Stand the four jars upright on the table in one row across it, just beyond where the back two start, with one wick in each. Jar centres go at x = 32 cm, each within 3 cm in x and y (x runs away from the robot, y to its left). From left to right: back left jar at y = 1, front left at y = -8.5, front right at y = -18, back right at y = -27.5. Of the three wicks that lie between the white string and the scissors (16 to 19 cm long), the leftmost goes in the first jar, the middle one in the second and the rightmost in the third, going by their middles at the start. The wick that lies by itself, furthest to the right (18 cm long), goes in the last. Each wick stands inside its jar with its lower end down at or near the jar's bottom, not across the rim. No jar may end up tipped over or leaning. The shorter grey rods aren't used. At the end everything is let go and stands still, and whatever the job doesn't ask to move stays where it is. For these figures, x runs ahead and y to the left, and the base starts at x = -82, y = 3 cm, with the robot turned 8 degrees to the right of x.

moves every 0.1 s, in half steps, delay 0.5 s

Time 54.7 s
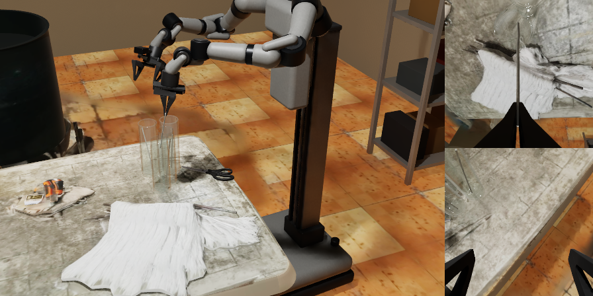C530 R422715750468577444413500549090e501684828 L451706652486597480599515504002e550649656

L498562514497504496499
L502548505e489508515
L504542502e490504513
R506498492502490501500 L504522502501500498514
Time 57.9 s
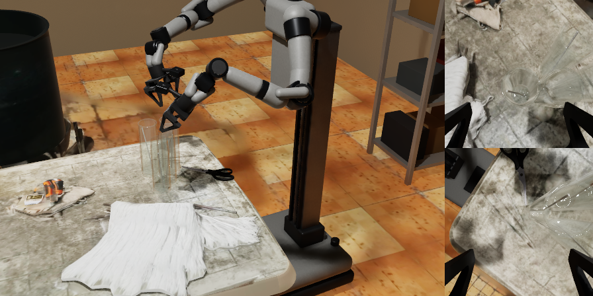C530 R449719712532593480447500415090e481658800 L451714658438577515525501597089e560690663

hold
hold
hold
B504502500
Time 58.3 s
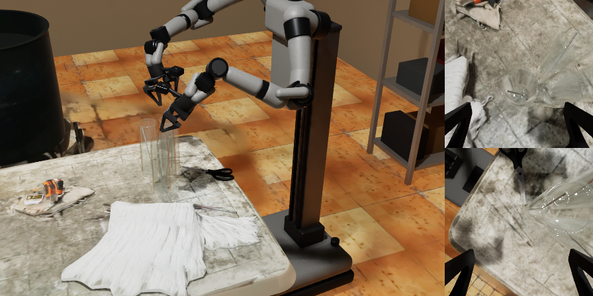C530 R449718712531593480447499415090e481658800 L451714658438577515525501597089e560690663

B508505500
B513507500
B516509500
B517510500
B517510500
B517510500
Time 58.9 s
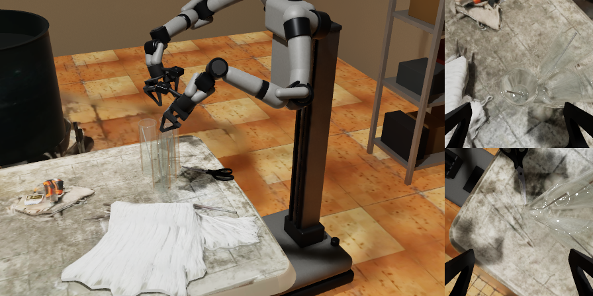C530 R449718712532593480447500415090e480657800 L451714658438577515525501597089e560690663

B517510500
B517510500
B517510500
B517510500
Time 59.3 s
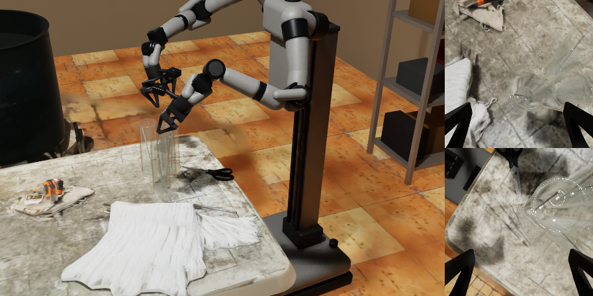C530 R446718709532593480447500415090e478657797 L448714654438577515525501597089e558690660

B516510500
B516510500
B516510500
B517510500
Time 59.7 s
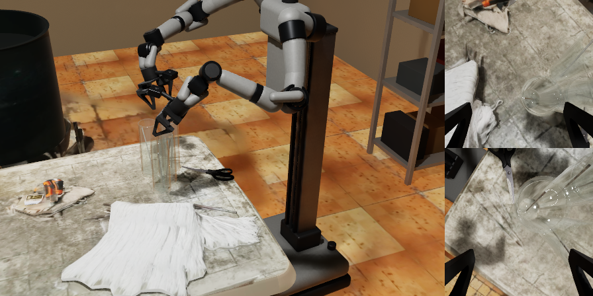C530 R444718706532593480447500415090e476657793 L446714651438577515525501597089e555690656

B517510500
B517511500
B517511500
B517511500
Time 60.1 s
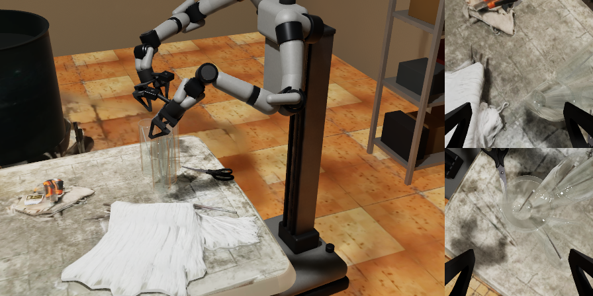C530 R441718701532593480447500415090e473657789 L443714647438577515525501597089e552690652

B517510500
B517510500
B517510500
B517510500
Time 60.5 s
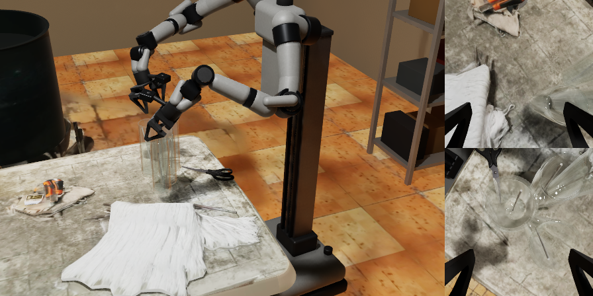C530 R438718697532593480447500415090e470657785 L440714642438577515525501597089e549690647

B517510500
B513508500
B508505500
B504503500
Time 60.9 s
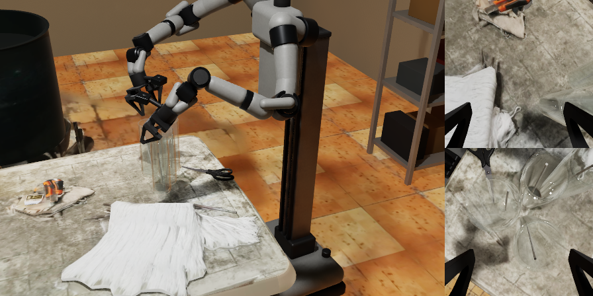C530 R435718693532593480447500415090e467657780 L437714638438577515525501597089e546690643

hold
hold
hold
R501516498
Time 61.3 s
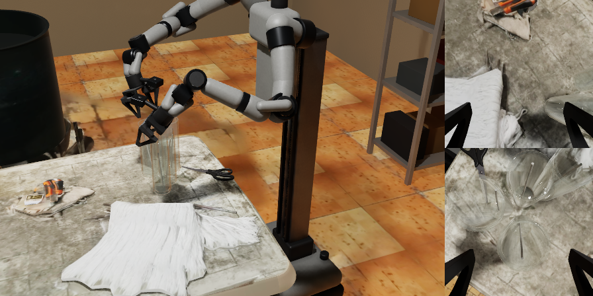C530 R432718689532593480447500415090e464657777 L434714634438577515525501597089e544690639

R504532497
R505550498
R511564496
R510564498e502516486
R504556500e502512486
R503542499
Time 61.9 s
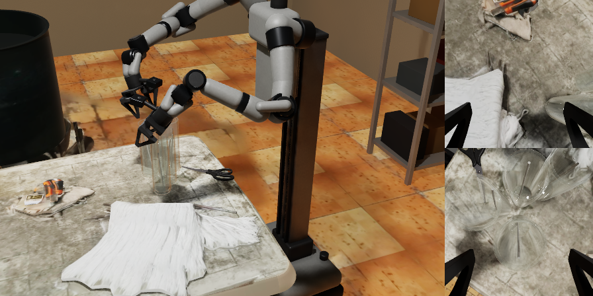C530 R431719688531593479446499416090e464658776 L434714634438577515525501597089e543690639

R500532496
R500520496
R502512501
hold
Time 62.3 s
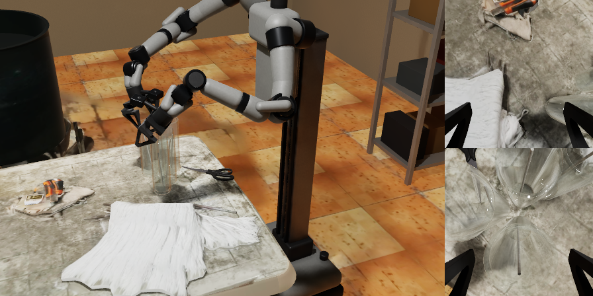C530 R432731688532593480446500416090e464662774 L434714634438577515525501597089e543690639

hold
R498500499500502500463
R498500499500502500463
R501500498500502500477
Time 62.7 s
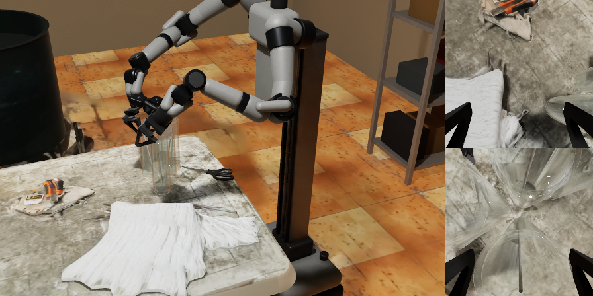C530 R433736688532593480446500416090e465664772 L434714634438577515525501597089e543690639

R500500500500500500487
R500502500500500500487
R500502500500500500487
hold
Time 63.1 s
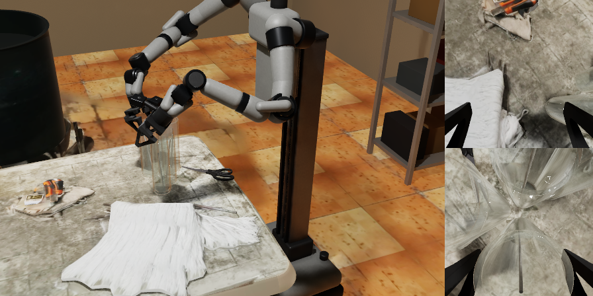C530 R433736688532593480446500416071e465664772 L434714634438577515525501597089e543690639

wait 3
R500482500
R498466499
R489452506500502500490 L504498511497512496500
R478442509500506500490 L508498521494524493500
R458448520501512503490 L512500535490542489500
R448458526499514502490 L515498538484552486500
R436472538500518500490 L520504542481560484500e496402461
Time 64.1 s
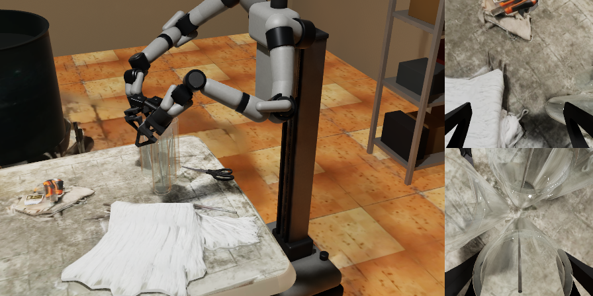C530 R432736688532593480446500416067e465664772 L434714634438577515525501597089e543690639

R421480551500522500490e496474503 L519504540479562483500e489406473
R410482559500526500490e495476502 L521506534479560483500
R406478559499526502490 L519508540478562485500
R410474555496526503490 L520516542479560483500
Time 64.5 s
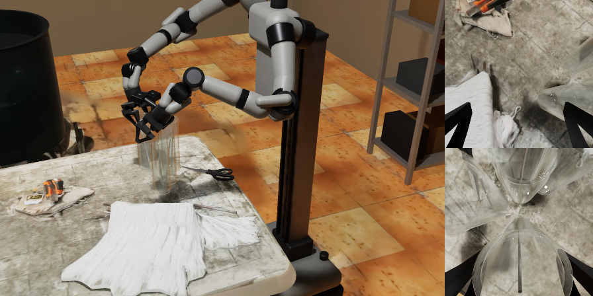C530 R429730689531593478442500418067e464661774 L436715642447581526546502589089e544682634

R419480555499524502490 L520520542481556484500
R440486543500518500490 L510510536486542491500
R454488532498514499490 L505506527490530493500
R470494517497508501490 L501504507493514497500
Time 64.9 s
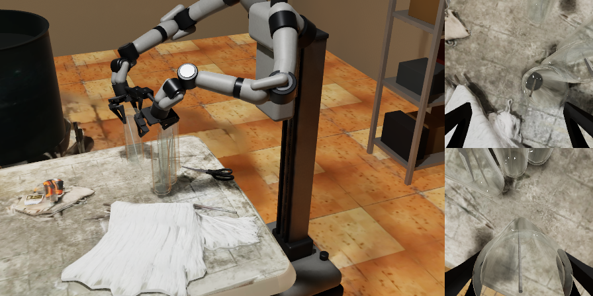C530 R414730700528593475430502429067e464659774 L440718653471590534581504559089e541667630

R475500510497506501490
R488504503
R495504497
R497500492e498490486
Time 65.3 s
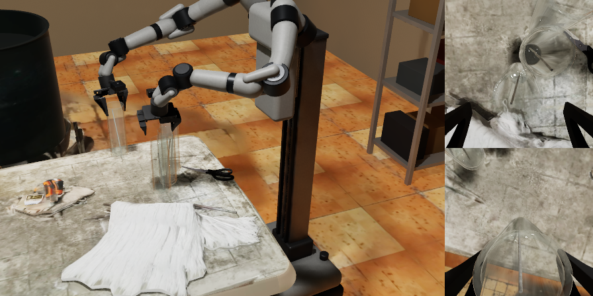C530 R399730712522593470419501442067e463659773 L444723661491595530596500528089e537662631

R494494489e497488483
R490490493
R493492492
R494494490
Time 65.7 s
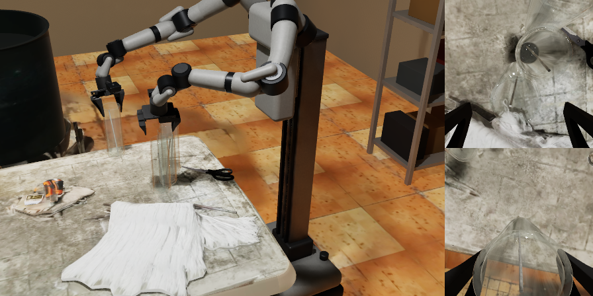C530 R395733715521593470416501445067e463660771 L444723662494596528597499524089e536661631

R494496495
R495498496 Le498486499
R497500496 Le498486499
L500494500
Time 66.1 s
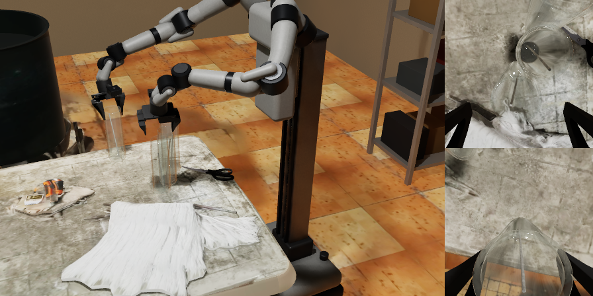C530 R396736715522593470417502445067e463660769 L444723661494596528597500524089e536661631

L500496500
hold
hold
hold
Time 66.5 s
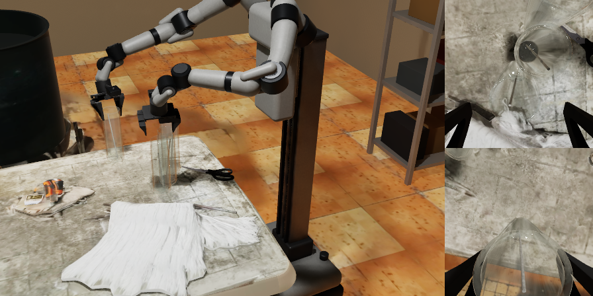C530 R395736714521593469417500444067e462661767 L445724661494596527597499523089e535660631

hold
hold
hold
hold
hold
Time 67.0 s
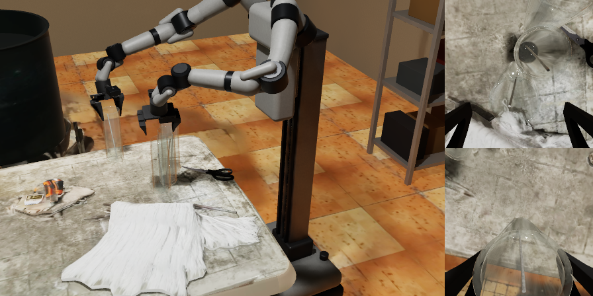C530 R395736714520593469417500444067e462661767 L445723662494596528597499523089e535660631

L497518501
L497540501
L500558500
L506568507
L504560506
L503550504
L503530504
L504514506
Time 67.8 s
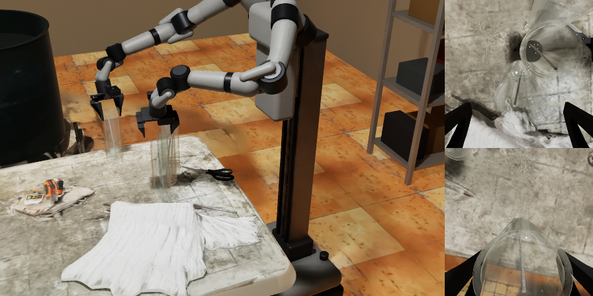C530 R395736714520593469417499445067e462661767 L443726661493596527597501524089e535661632

L502504505
L501504503
L501504503501502498460
L501504503501502498460
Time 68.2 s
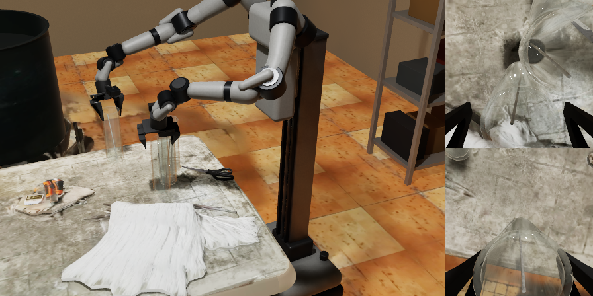C530 R395736714520593468417499445067e462661767 L444736661493596527597500524089e534666633

L502502501501500498471
L502500501500500500485
L502500501500500500484
L503502499501500498484
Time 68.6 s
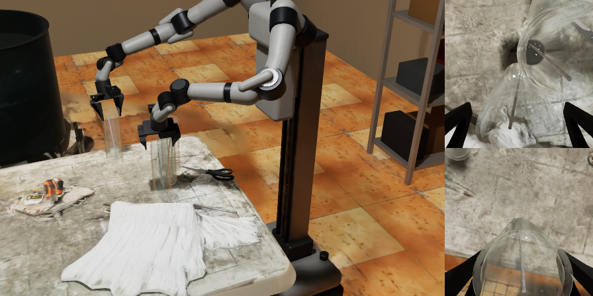C530 R395736714520593468417499445067e462661767 L444737661494596528597500524082e534667634

R499498502500500500519
R499498502500500500519
R500498500501500498515
R498492499
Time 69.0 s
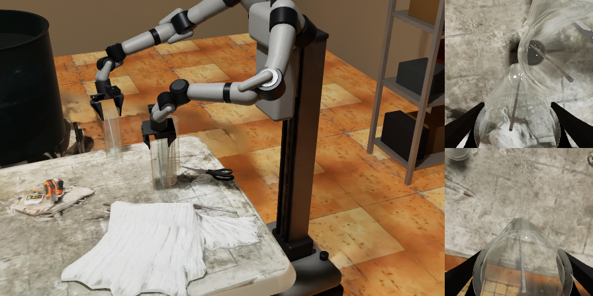C530 R395736714520593468417499445067e462661767 L444737661494596528597500523062e534667634

R498490499
R499492502
R499494502
hold
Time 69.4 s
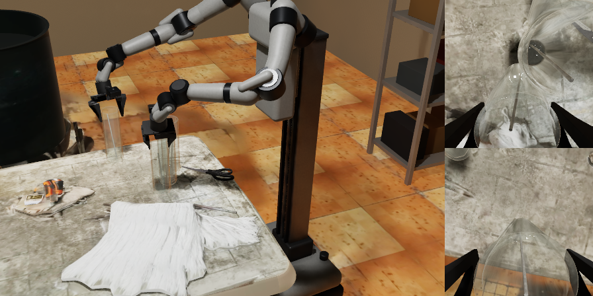C530 R395737714520593468416500445083e462661767 L444737661494596528597500523062e534667634

hold
R496474503 L499482493
R494452508 L497466483
R500426504 L491452478
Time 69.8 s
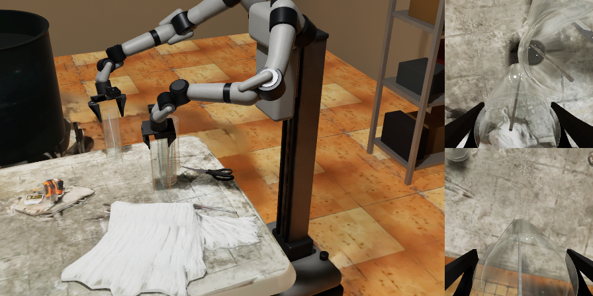C530 R395737714521592468416500445084e462661767 L444737661494596528597500523062e534667634

R511414505498502499500 L476440476498498504490
R558444481493504497500 L452444466497492505490
R595478463492506494500 L438456467497490505490
R619498459493506492500 L424470473500488504490
R622496462493510492500 L409472486500490504490
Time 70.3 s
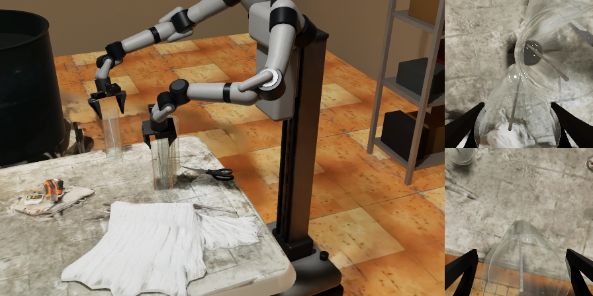C530 R395732713522592468417500444084e463659770 L445737661496596529597497523062e533666634

R616486466491512496506 L408472494500490504490
R615486468490512498506 L417472498500490504490
R608490467492510498500 L437482501500494504490
R608498469492510498500 L453488502499496506490
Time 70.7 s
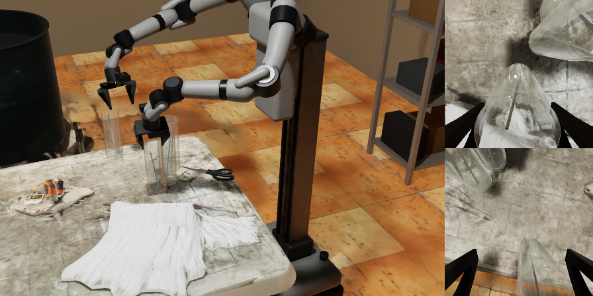C530 R410722706525590463416501445084e465651782 L438733653494596527595497530062e529664636

R576502479494508499500 L471492502
R552502487496506498500 L482492500
R518506500500506500500 L487494500
R509506504 L487494500
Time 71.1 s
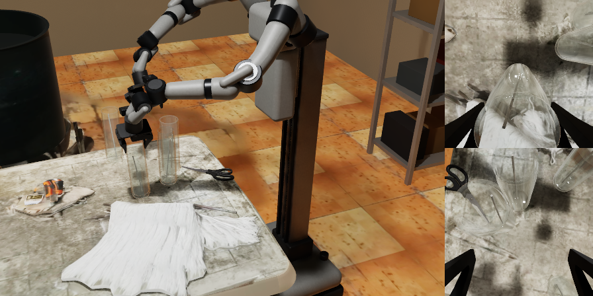C530 R436721697526586456413501450089e469648791 L424733649492596526592497538062e517665645

R500504504 L487494500
R498502504 L487492500
R498502504 L488494501
R498502504 L489496499
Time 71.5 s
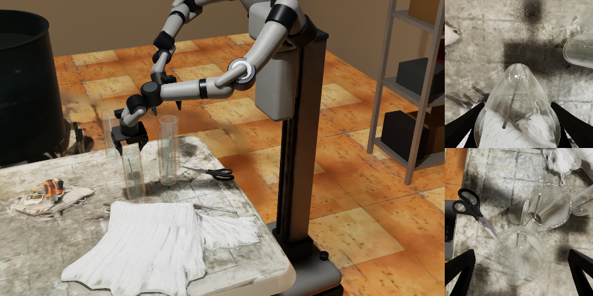C530 R451720692525584451412499453089e470647793 L421736649492596526592497539062e513665649

L492500498
L494504499
L496502498
hold
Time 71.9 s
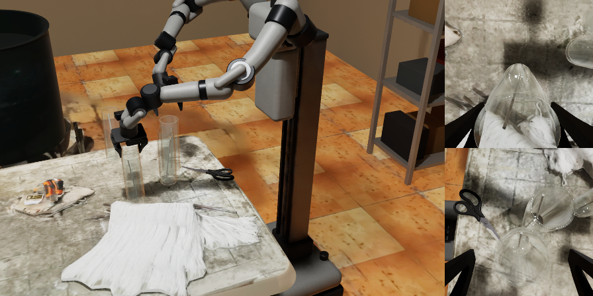C530 R451720692525584451411499454089e470647793 L420737649491596526592498539062e512666650

hold
hold
hold
R501518494 L499500497500500500516
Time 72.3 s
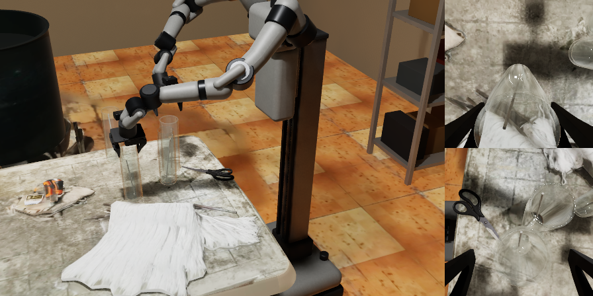C530 R451721693524584451411499454089e470647794 L419737650490596526592499539062e512666650

R501538489 L499500497500500500516
R502554490 L501500498500500500514
R504554491 L496488500
R502546492 L495464496
R498542495 L497446496
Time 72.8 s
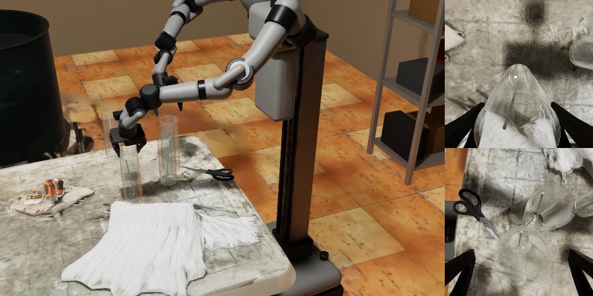C530 R451721693524584451411499455089e470648793 L419738649490596526592499539063e512666650

R498522495 L501418485501494503500
R500506496 L508406473503488504500
R497496492 L515434463508468511500
R497494492 L519466460513450515500
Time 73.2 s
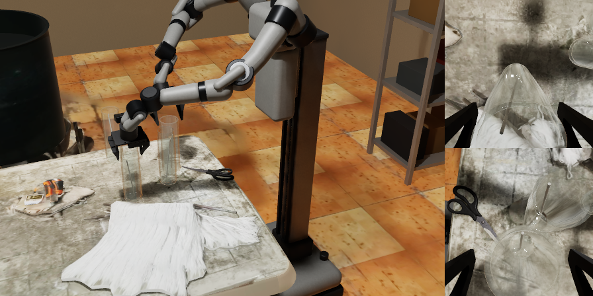C530 R451731692525584452410501455089e469653792 L419739650490596527592498539077e512666650

R496494494499498502466 L530492459516442517507
R496496494499498502466 L537498460519442516507
R497496496499500502480 L538490461516444517507
R498496499499500502488 L539486463516444517505
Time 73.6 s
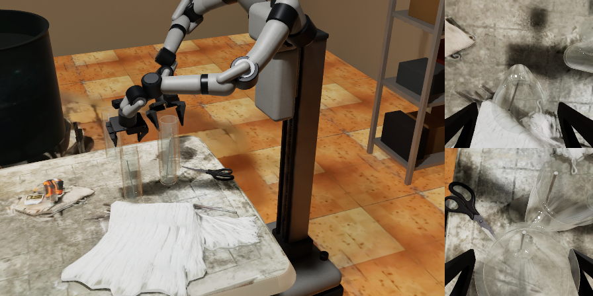C530 R452736692525584452410501456089e469656791 L419724648484595529589501545077e516664645

R496496498499500502488 L546490469516448517506
R498498499499500502488 L547494471516450514500
R500480509 L539500483514464509500e541556512
R500462518 L526500492510478507500e525538512
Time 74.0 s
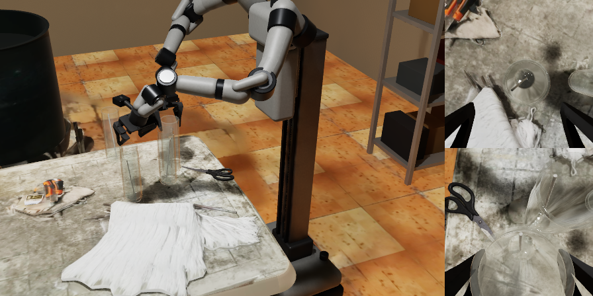C530 R452736692525584452411501455068e469656790 L423720642460587528565505576083e529670637

R492452516 L513498500505490503500
R479448508500502500490 L504496495
R466458502500504500490 L501498503
R461468499498504499490 L499496502
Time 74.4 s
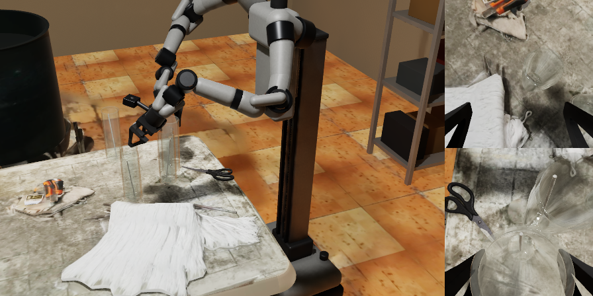C530 R452736692525584452411500455068e469656790 L429715635442579519535503594089e540683636

R443484499499508497490 L499496502
R428490497499510497490 L499496502
R419488484498510499490 L499496502
R415490478496508498490
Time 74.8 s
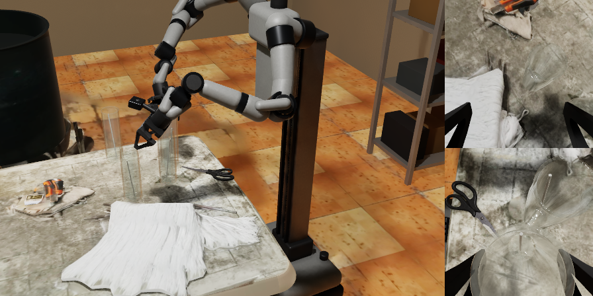C530 R450730694524584452411499455068e470652793 L433716633438577516525500597089e543688638

R413490474496508498490
R410492480498510499490 L500496500
R422492478498508499490
R431492478498508499490
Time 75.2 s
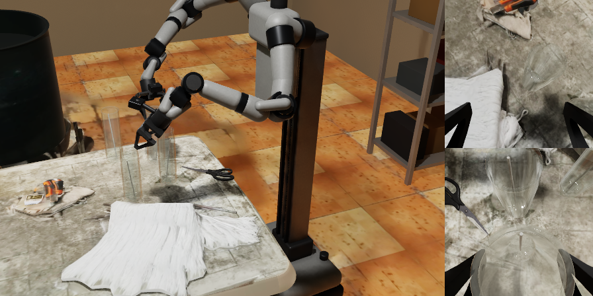C530 R436728695520585451408500462068e469652790 L433716633439577516525500597089e543688638

R447494481497506496490e492520461
R458494487497504496490e493518468
R473504492 Le503490493
R484512492498502499490 Le503488493
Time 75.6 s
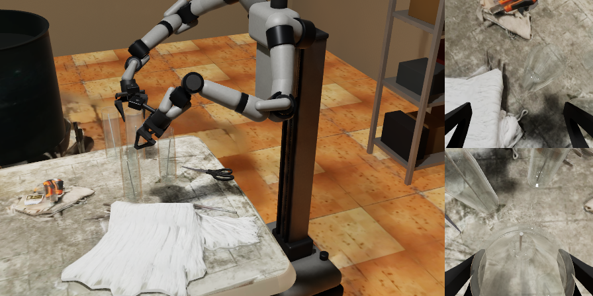C530 R419728693517585449405500468068e466655783 L433716633439577516525499597089e543688638

R493512492 L500498496
R499512493 L500500496
R499506493
R497504492
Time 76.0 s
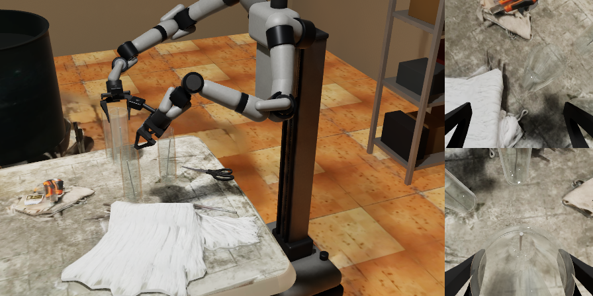C530 R405728692514584448403500474068e464659775 L433716634438577517525499597089e543688638

R496504494
R497504492
R497502492
R497500492
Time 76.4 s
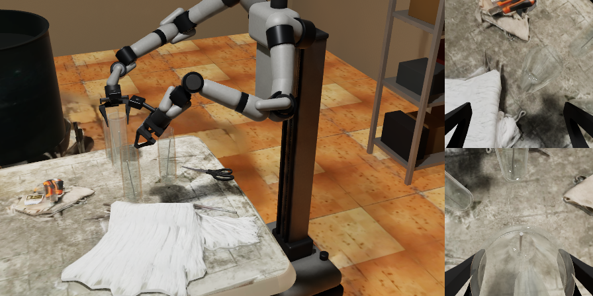C530 R404733691514585449403501474068e464662772 L433716634438577517525498597089e543687637

R496500494
R498504495
R497500496
hold
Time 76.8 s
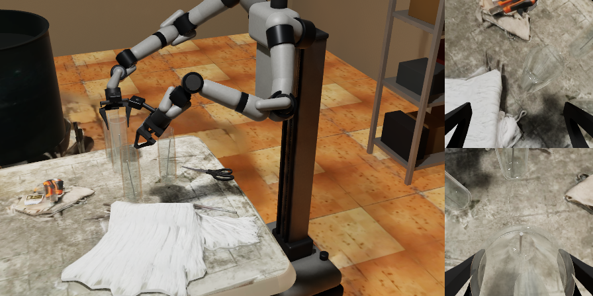C530 R404735691514585449403501474068e464663771 L433716634438577517525499597089e543687637

hold
hold
R501498498498500499520 L507502519
R501498498498500499520 L511502538499502502500
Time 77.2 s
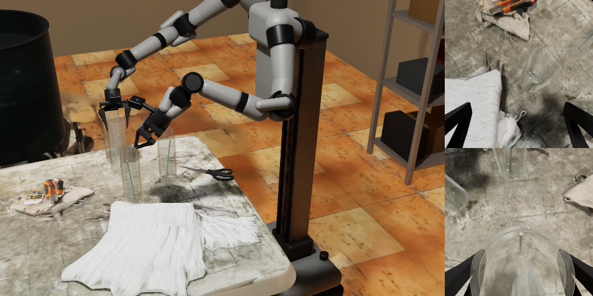C530 R404736691514584448403500474068e464664770 L433716634438577517525499597089e543687637

R501498498500500500515 L521508581501504503500
L534518607504502502500
R501478507 L539524629505504503500
R498456514 L540524630505504504500
R491430533498508499500 L541520619505502504500
